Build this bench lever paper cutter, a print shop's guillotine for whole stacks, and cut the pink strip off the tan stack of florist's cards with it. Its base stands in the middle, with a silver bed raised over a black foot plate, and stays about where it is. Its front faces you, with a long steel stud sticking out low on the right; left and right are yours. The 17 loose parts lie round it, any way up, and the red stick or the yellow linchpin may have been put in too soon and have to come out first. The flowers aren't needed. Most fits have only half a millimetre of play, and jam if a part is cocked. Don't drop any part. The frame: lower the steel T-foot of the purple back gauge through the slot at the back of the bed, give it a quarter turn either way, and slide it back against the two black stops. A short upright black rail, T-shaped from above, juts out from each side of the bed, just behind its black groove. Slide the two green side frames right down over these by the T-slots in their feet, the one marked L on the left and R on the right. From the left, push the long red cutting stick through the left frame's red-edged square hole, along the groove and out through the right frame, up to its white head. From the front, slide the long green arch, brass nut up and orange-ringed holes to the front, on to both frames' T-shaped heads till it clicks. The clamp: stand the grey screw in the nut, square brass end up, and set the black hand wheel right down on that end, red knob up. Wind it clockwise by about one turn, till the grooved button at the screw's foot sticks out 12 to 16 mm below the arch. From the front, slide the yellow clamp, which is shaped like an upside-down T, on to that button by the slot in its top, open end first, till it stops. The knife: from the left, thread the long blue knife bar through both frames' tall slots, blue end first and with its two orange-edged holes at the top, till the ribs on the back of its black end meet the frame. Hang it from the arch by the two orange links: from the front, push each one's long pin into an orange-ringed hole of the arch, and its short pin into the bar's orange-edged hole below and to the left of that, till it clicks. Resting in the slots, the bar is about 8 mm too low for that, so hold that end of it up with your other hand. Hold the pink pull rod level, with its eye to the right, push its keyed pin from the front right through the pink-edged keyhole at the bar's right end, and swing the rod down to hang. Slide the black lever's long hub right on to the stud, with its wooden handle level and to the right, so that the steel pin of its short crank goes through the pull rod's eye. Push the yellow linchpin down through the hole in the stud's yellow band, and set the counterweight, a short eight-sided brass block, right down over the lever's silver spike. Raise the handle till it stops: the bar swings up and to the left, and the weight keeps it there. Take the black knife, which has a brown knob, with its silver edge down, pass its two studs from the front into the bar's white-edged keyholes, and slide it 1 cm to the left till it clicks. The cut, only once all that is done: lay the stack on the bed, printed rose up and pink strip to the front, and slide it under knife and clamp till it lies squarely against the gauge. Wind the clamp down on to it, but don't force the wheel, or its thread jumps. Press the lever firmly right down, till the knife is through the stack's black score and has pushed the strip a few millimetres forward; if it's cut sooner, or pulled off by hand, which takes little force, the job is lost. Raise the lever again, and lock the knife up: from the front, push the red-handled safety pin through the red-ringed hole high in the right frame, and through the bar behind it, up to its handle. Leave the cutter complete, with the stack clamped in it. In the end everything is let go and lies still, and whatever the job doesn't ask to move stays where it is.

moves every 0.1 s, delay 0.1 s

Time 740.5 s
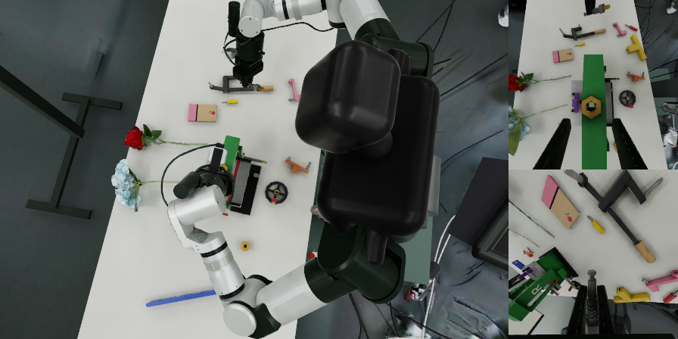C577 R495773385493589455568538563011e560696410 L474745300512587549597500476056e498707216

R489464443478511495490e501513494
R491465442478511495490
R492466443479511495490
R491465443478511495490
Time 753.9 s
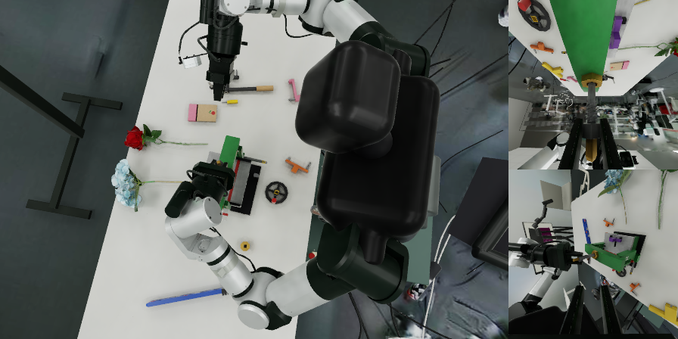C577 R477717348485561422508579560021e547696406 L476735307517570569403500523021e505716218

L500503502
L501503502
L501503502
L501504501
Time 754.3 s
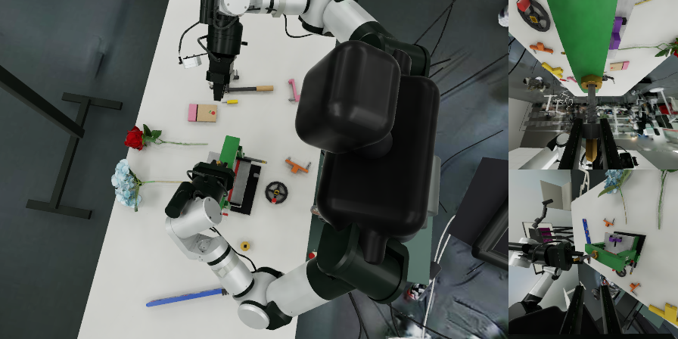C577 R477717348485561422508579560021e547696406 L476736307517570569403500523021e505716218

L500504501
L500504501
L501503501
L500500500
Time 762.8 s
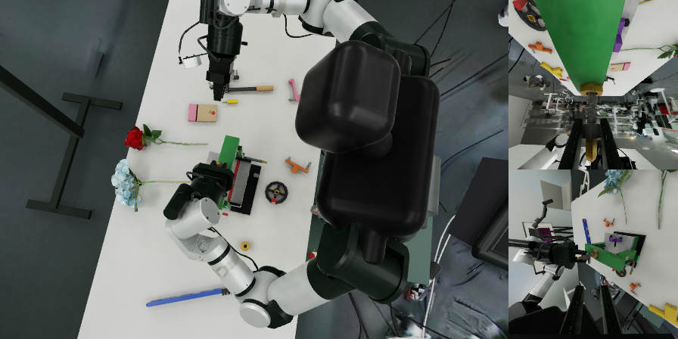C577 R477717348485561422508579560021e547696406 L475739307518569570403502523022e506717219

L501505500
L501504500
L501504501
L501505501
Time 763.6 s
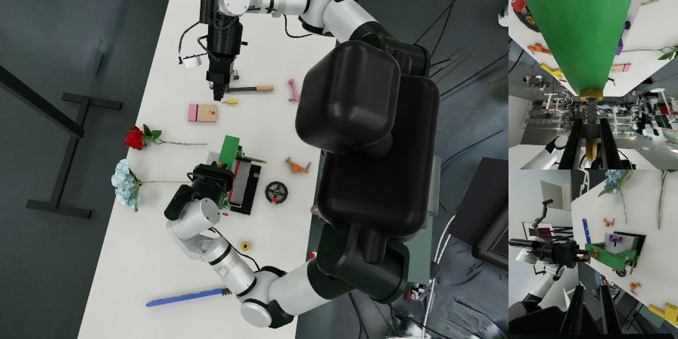C577 R477717348485561422508579560021e547696406 L475741307518569570403502523022e507718219

L501504500
L501504500
L500504500
L500503500
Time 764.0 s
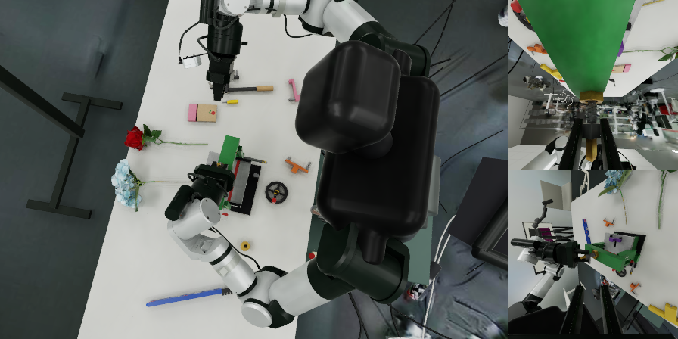C577 R477717348485561422508579560021e547696406 L476742307518569570403502523022e507718219

L500503500
L501503501
L501504501
L501504500
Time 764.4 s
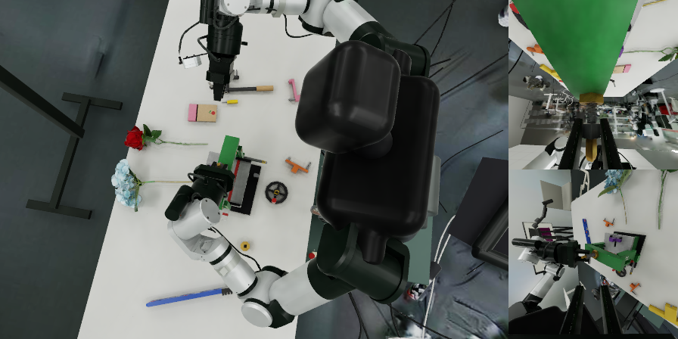C577 R477717348485561422508579560021e547696406 L475743307518569570403502523022e507718219

L500504500
L500504500
L501504500
L501505500
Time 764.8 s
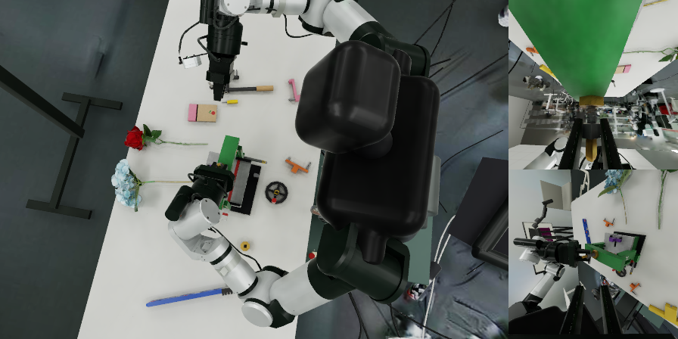C577 R477717348485561422508579560021e547696406 L475744307518569570403502523022e508719219

L501506500
L501504500
L501503500
L501503500
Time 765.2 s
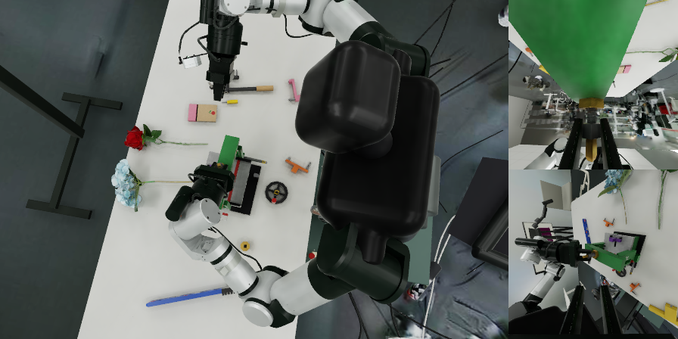C577 R477717348485561422508579560021e547696406 L475744307518569570403501523022e508719219

L501503500
L501503500
L501503500
L501503499
L501503499
L501503499
L500502499499500500514
L500501499500500500512
L500501500500500500510
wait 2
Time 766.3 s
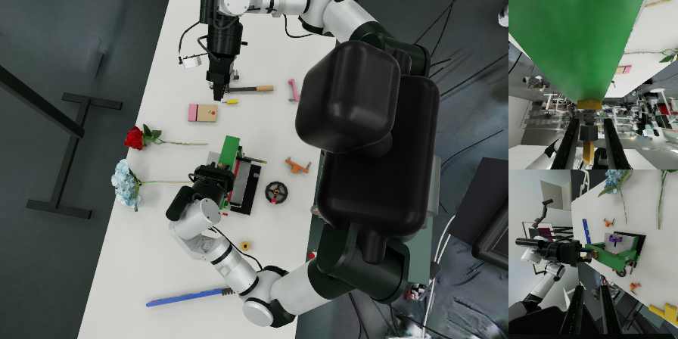C577 R477717348485561422508579560021e547696406 L475745307518569570403501523032e508719219

hold
L499494495
L498489491
L495480480
L494474473
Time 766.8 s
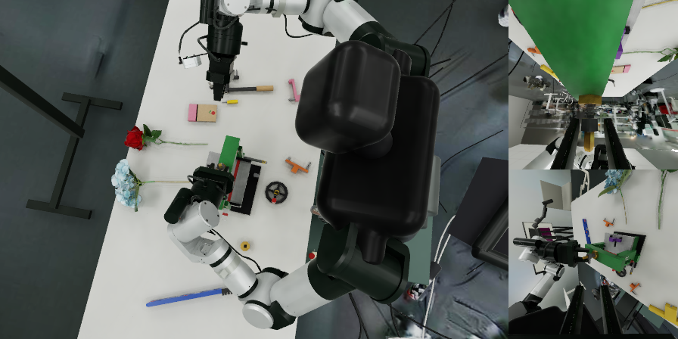C577 R477717348485561422508579560021e547696406 L475742305518569570403502523032e508717217

L492465468
L492460466
L491454464
L491451463
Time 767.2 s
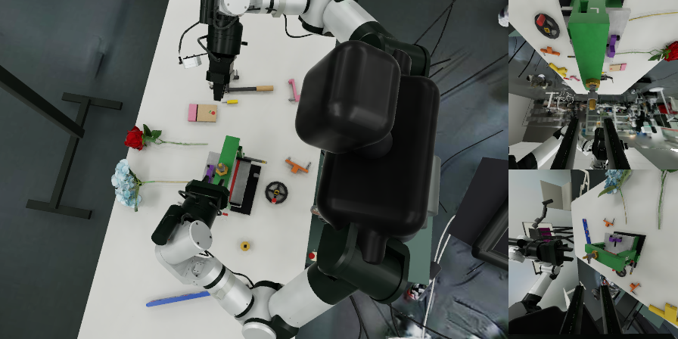C577 R477717348485561422508579560021e547696406 L473728292519569570403503523032e506711209

L492452464
L492455466e494462472
L493462471e496461473
L493470475
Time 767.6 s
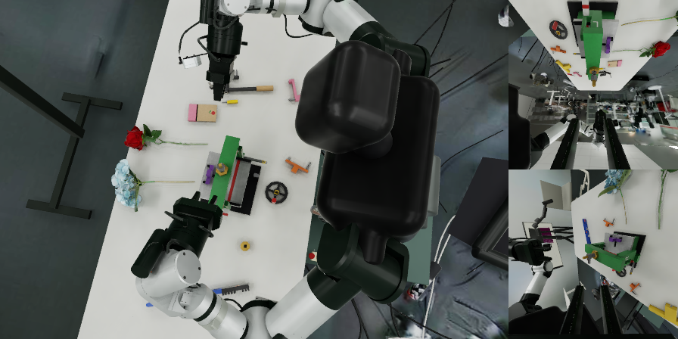C577 R477717348485561422508579560021e547696406 L470709278518568571403502523032e503699201

L496480484
L497485489
L499492495e501485491
L499496498e502487492
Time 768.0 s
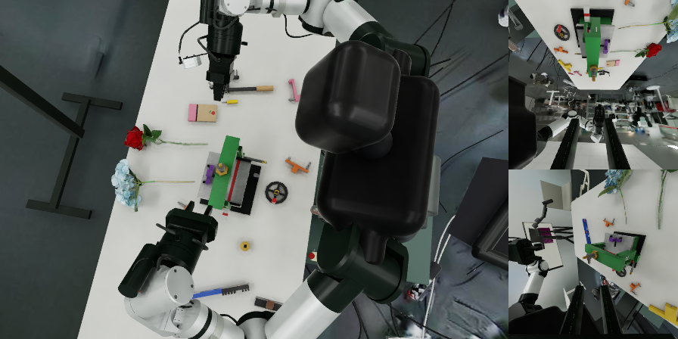C577 R477717348485561422508579560021e547696406 L468701272518569571403502523032e502692196

hold
hold
L501501500e500499500
L500502500500502502500e500499499
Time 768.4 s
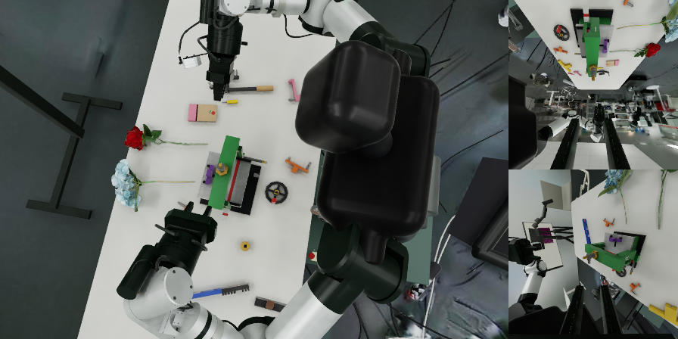C577 R477717348485561422508579560021e547696406 L468701272518569570403501523032e503690195

L500505501499503503500e500499499
L500507501499504505500e500498499
L500508502498505507500e500498499
L500511502498506508500e501498499
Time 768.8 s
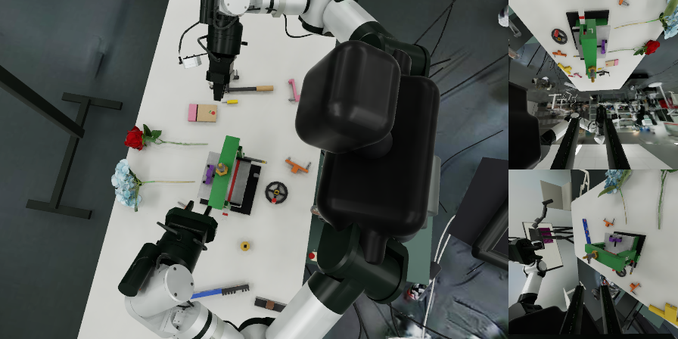C577 R477717348485561422508579560021e547696406 L468703272517570569404496528032e503689194

L500513503498508510500e501498498
L500515502498509511500e501497498
L501517502497511511500e501497497
L501519502497512512500e501496498
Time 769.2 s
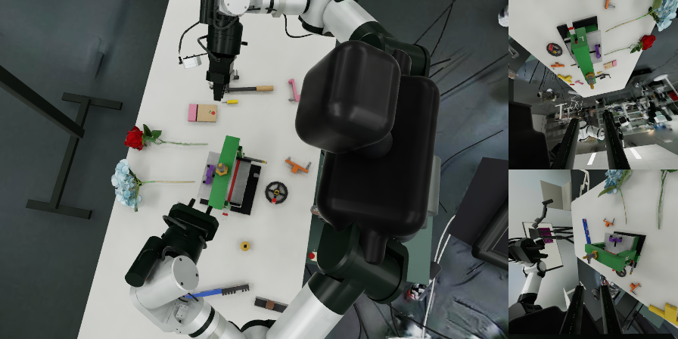C577 R477717348485561422508579560021e547696406 L468708273514574566410483540032e503688193

L502520502497513514500e502496497
L503522501497514514500e502496497
L504524501497516514500e502496497
L504524500496517515500e501496497
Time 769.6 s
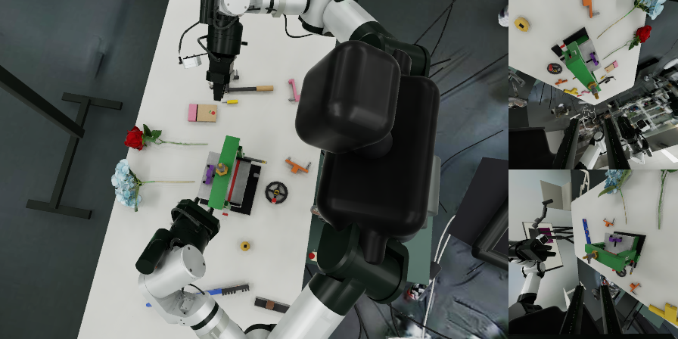C577 R477717348485561422508579560021e547696406 L468717274511579560425467557032e504687192

L505525499496519516500e502496497
L507525499497520516500e502496496
L508526498497521515500e503495496
L509527497496522515500e502495496
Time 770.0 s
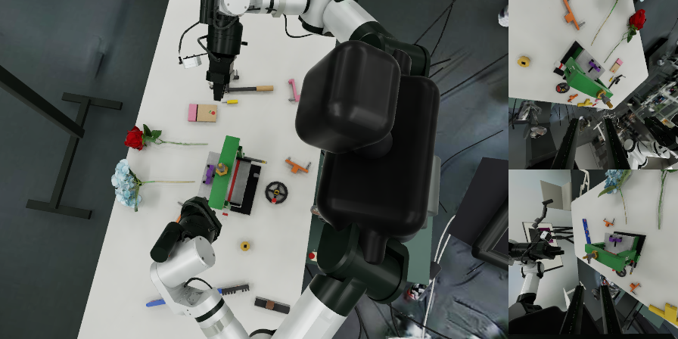C577 R477717348485561422508579560021e547696406 L470727274508583554454454576032e505685191

L510527497496523516500e502495496
L512525497497525516500e503495496
L513525496498525515500e503495496
L515525495498525514500e504495496
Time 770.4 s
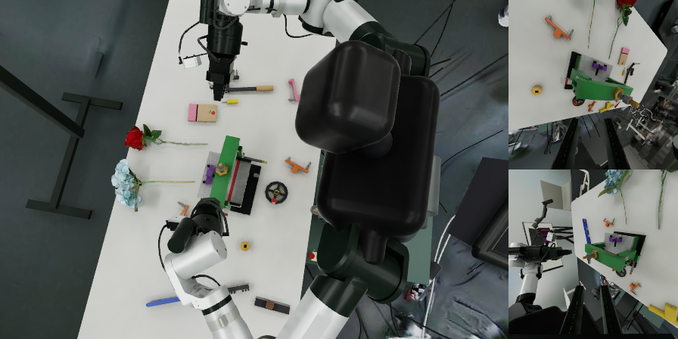C577 R477717348485561422508579560021e547696406 L474737273505587549496451587032e506683190

L517525494497526514500e503495496
L518523494498527513500e503495496
L518522493499527512500e504494496
L519521493499526512500e504494495
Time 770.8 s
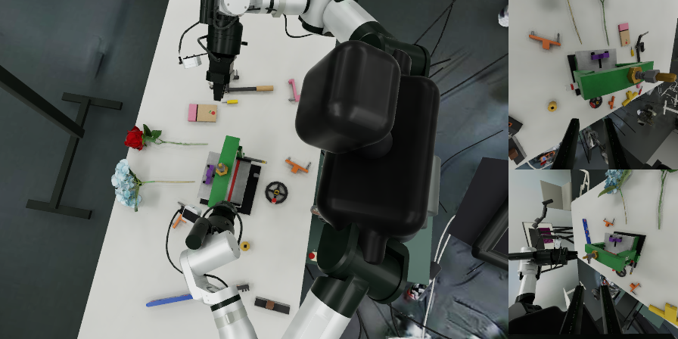C577 R477717348485561422508579560021e547696406 L480747271505589545540457581032e507681188

L521520493500526512500e504494495
L522518494500526511500e504494495
L523517493500526511500e504495496
L523515494501526510500e504495496
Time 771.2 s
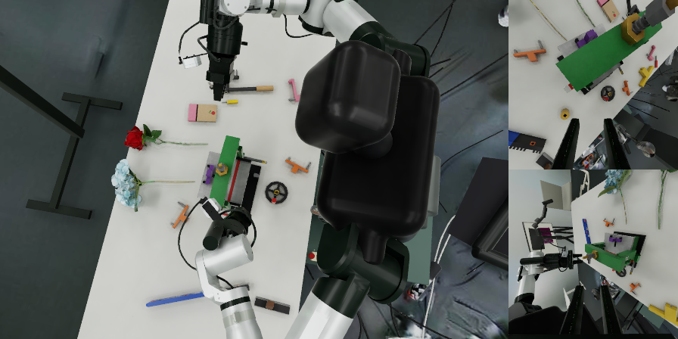C577 R477717348485561422508579560021e547696406 L488754269506590543574467558032e508679186

L523514493502524509500e504494496
L523512494502523509500e505494496
L524510494502522508500e504495496
L524509495503521507500e504495496
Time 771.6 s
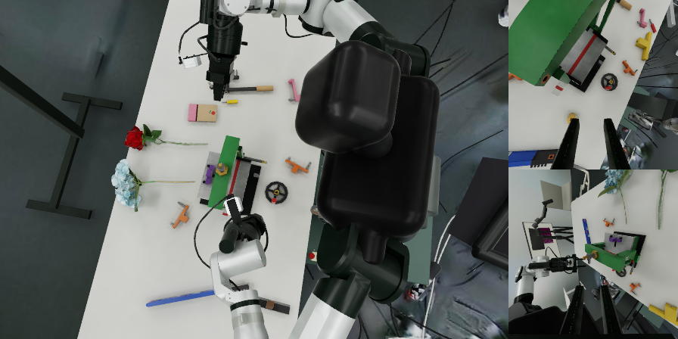C577 R477717348485561422508579560021e547696406 L497760267508590543594479526032e510677185

L522508495503520507500e504495497
L522506495503519506500e504496497
L521504496503517506500e504496497
L519504496503515505500e503496497
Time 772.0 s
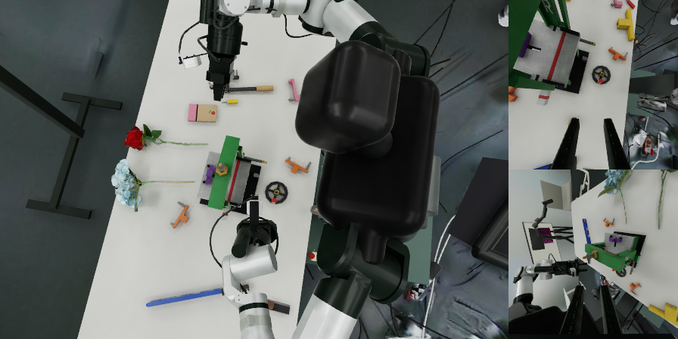C577 R477717348485561422508579560021e547696406 L505762265512589545599489497032e511675184

L518503497503514505500e502496498
L515502497503512504500e502496498
L513501498503511504500e502497498
L510501498502509503500e502498499
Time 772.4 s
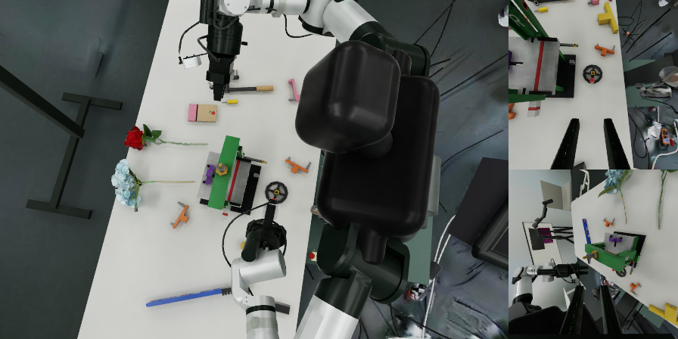C577 R477717348485561422508579560021e547696406 L512763264514587547597496477032e512674183

L510500499502507502500e501498499
L507500499501504501500e501498499
L504500499500503501500e501499499
Le500499500
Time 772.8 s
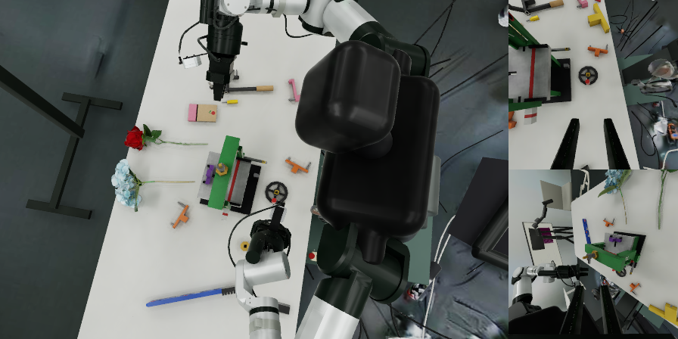C577 R477717348485561422508579560021e547696406 L515764264516587547595500469032e513673182

hold
hold
hold
hold
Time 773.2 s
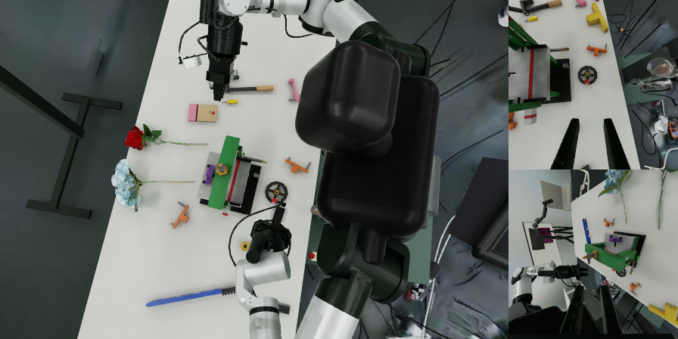C577 R477717348485561422508579560021e547696406 L515764264516587547595500468032e513674183

L501508506
L502516513
L506532525
L508544534
L510551540
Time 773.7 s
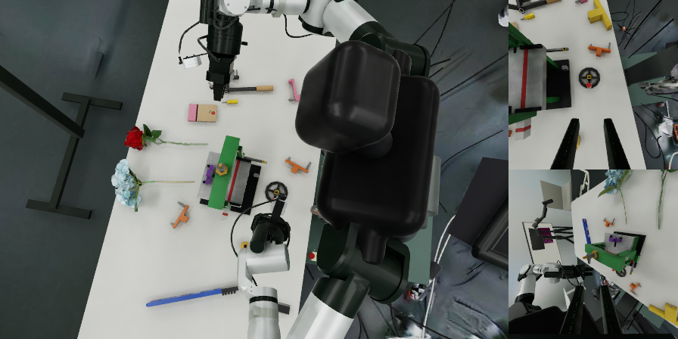C577 R477717348485561422508579560021e547696406 L516773271515587547595501467032e511686187

L510553541
L509546535
L508538529
L505527519
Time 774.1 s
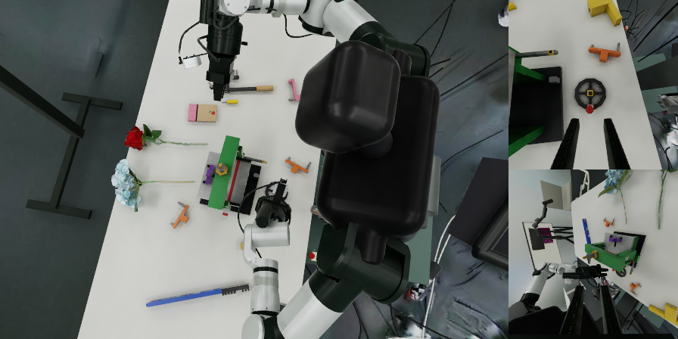C577 R477717348485561422508579560021e547696406 L519792286516587547595501467032e511708200

L505518513
L502509506
L502503502
hold
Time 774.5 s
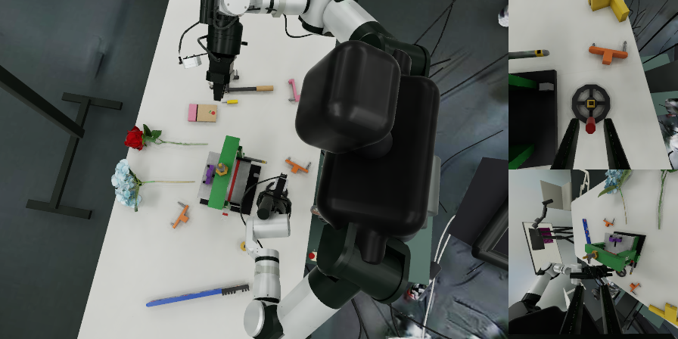C577 R477717348485561422508579560021e547696406 L519799291516587547595500468032e512714206

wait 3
L502509506
L502518511
L504523514
L504525514
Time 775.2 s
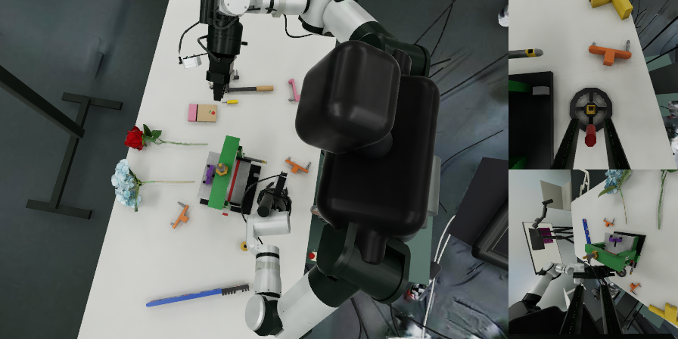C577 R477717348485561422508579560021e547696406 L520803294516587547595500468032e513717209

L504518511
L502512506
L501506503
L501502501
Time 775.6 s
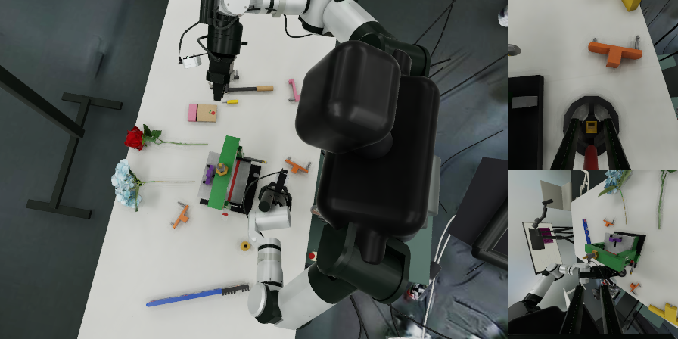C577 R477717348485561422508579560021e547696406 L521810297516587547595500468032e514721214

L500500500500500500468
L500500500500500500468
L500500500500500500476
L500500500500500500476
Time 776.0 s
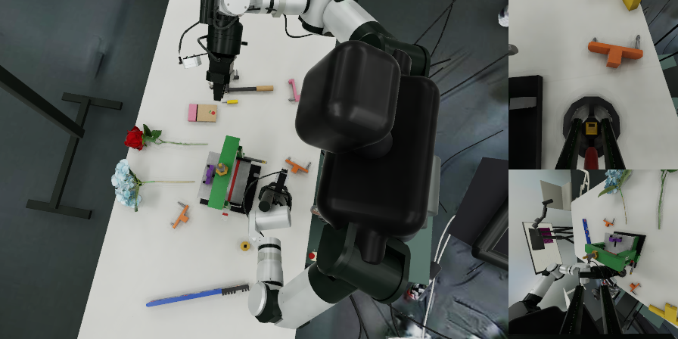C577 R477717348485561422508579560021e547696406 L521810298516587547595500468025e514721214

L500500500500500500476
L500493500
L500485499
L497475497
L496469496
L496474497
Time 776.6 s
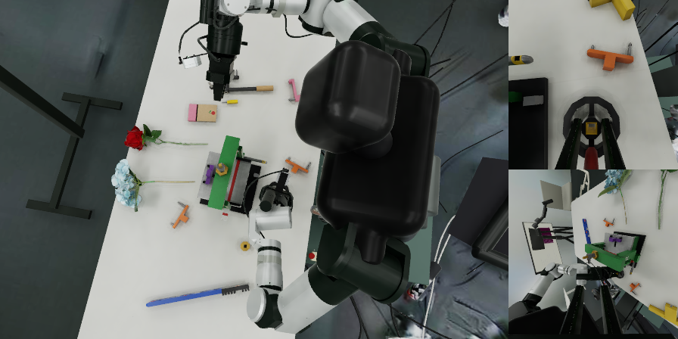C577 R477717348485561422508579560021e547696406 L522803296517587547595499467025e514719211

L496482498
L497491499
L497496500
L497499500
